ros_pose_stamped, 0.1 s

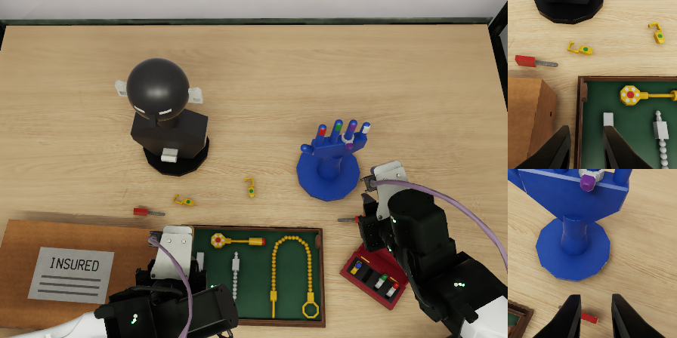R 273 -211 138, 76 14 -63, 28 -95 14, 22. L 179 112 111, 71 -2 -71, -4 -100 -1, 25. Camera 6 -1 871, 40 -1 -92, -1 -100 1
right_pose: {position: {x: 0.2728, y: -0.2115, z: 0.1380}, orientation: {x: 0.890, y: 0.158, z: 0.429, w: 0.000}}
right_gripper: {position: 0.0219}
left_pose: {position: {x: 0.1787, y: 0.1119, z: 0.1109}, orientation: {x: 0.923, y: -0.019, z: 0.384, w: 0.002}}
left_gripper: {position: 0.0246}

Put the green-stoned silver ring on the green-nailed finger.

right_pose: {position: {x: 0.2420, y: -0.2169, z: 0.1216}, orientation: {x: 0.913, y: 0.251, z: 0.320, w: -0.019}}
right_gripper: {position: 0.0217}
